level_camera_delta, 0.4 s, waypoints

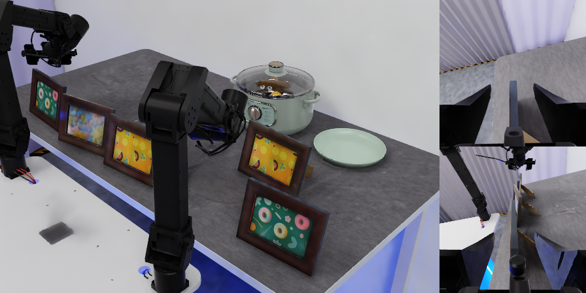R -122 610 1138, -80 25 54, 59 27 76, 61. L -550 603 1540, -66 55 51, 71 25 65, 65. Camera 772, 0 50 86, 100 -1 0

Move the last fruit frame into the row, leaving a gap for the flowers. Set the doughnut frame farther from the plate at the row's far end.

R485511504500500500501 L490515503500500500499
